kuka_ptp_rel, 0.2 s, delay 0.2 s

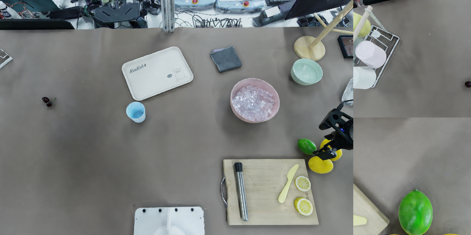R joints 47 -110 109 -55 120 9, 334 -594 80, 0 0 -100, 70 -71 0, 82. L joints -90 -100 -95 -89 -133 2, 597 743 314, 16 3 -99, -20 -98 -6, 88. Camera 198 -31 823, 34 -1 -94, -2 -100 0

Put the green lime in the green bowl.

R: PTP_REL {A1 -0.59, A2 0.76, A3 -0.93, A4 0.38, A5 -0.34, A6 0.53}
R: GRIP(76.2)
